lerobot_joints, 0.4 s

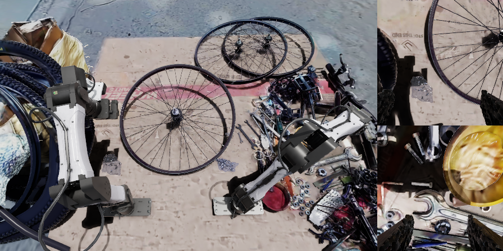R joints -60 117 103 -74 -7 -95, 216 -566 120, 12 3 -99, 56 -83 4, 57. L joints 13 77 98 -85 7 9, 271 278 306, 44 -1 -90, 3 -100 3, 94. Camera -182 -39 919, 54 1 -84, -1 -100 -2
{"right_j1.pos": -60.5, "right_j2.pos": 116.5, "right_j3.pos": 102.8, "right_j4.pos": -74.1, "right_j5.pos": -6.6, "right_j6.pos": -94.9, "right_grip.pos": 61, "left_j1.pos": 13.2, "left_j2.pos": 77.5, "left_j3.pos": 97.9, "left_j4.pos": -85.1, "left_j5.pos": 6.7, "left_j6.pos": 9.4, "left_grip.pos": 100}

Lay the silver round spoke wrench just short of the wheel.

{"right_j1.pos": -66.1, "right_j2.pos": 123.3, "right_j3.pos": 106.2, "right_j4.pos": -73.6, "right_j5.pos": -1.4, "right_j6.pos": -94.8, "right_grip.pos": 62, "left_j1.pos": 13.2, "left_j2.pos": 77.5, "left_j3.pos": 97.9, "left_j4.pos": -85.1, "left_j5.pos": 6.7, "left_j6.pos": 9.4, "left_grip.pos": 100}
